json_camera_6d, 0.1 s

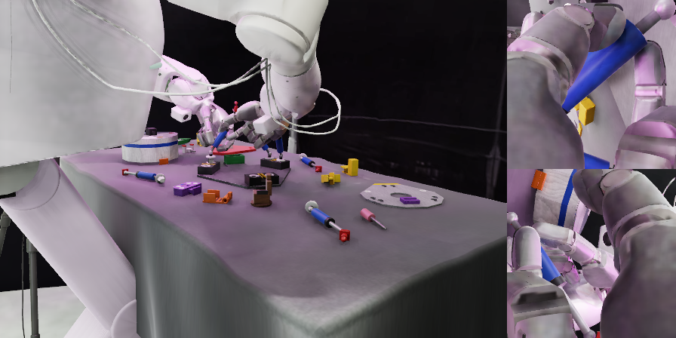R -63 -84 1073, -87 44 22, -39 -35 -85, 35, tips -52 -75 197, -49 -117 196, -27 -78 95, -8 -80 90, 11 -87 79. L -100 -64 1172, -7 66 -75, 57 64 51, 14, tips -46 84 190, -47 109 191, -30 81 94, -8 84 90, 10 90 79. Camera 267, 0 -98 -22
{"right": {"position": [-0.063, -0.084, 1.073], "rotation": [0.295, 0.829, -0.476, -0.388, -0.351, -0.852], "gripper": 0.035, "thumb": [-0.052, -0.075, 0.197], "index": [-0.049, -0.117, 0.196], "middle": [-0.027, -0.078, 0.095], "ring": [-0.008, -0.080, 0.090], "little": [0.011, -0.087, 0.079]}, "left": {"position": [-0.100, -0.064, 1.172], "rotation": [-0.818, 0.389, 0.423, 0.571, 0.640, 0.515], "gripper": 0.014, "thumb": [-0.046, 0.084, 0.190], "index": [-0.047, 0.109, 0.191], "middle": [-0.030, 0.081, 0.094], "ring": [-0.008, 0.084, 0.090], "little": [0.010, 0.090, 0.079]}}

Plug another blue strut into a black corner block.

{"right": {"position": [-0.063, -0.084, 1.073], "rotation": [0.294, 0.829, -0.476, -0.389, -0.351, -0.852], "gripper": 0.038, "thumb": [-0.052, -0.075, 0.197], "index": [-0.049, -0.117, 0.196], "middle": [-0.027, -0.078, 0.095], "ring": [-0.008, -0.080, 0.090], "little": [0.011, -0.087, 0.079]}, "left": {"position": [-0.100, -0.060, 1.172], "rotation": [-0.816, 0.390, 0.426, 0.573, 0.639, 0.514], "gripper": 0.000, "thumb": [-0.046, 0.084, 0.190], "index": [-0.047, 0.109, 0.192], "middle": [-0.030, 0.081, 0.094], "ring": [-0.008, 0.084, 0.090], "little": [0.010, 0.090, 0.079]}}
